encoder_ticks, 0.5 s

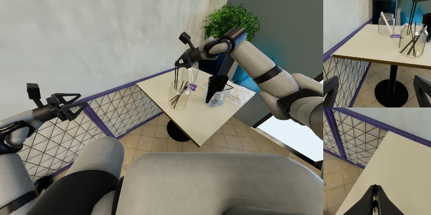R joints -47 39 -22 -114 41 54 -35, 598 -25 303, 44 72 -54, 88 -46 11, 5. L joints 33 38 76 -121 55 30 -82, 372 425 231, 75 -66 -6, -66 -75 1, 89. Torso joints 520. Base. Camera 65 58 498, 70 1 -72, 1 -100 0
1508,2492,1795,749,2514,2665,1655,5,2428,2480,2918,671,2668,2394,1120,89,520,0,0,2048

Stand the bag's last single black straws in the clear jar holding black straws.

1572,2502,1766,744,2467,2592,1662,3,2428,2480,2918,671,2668,2394,1120,89,520,0,0,2048
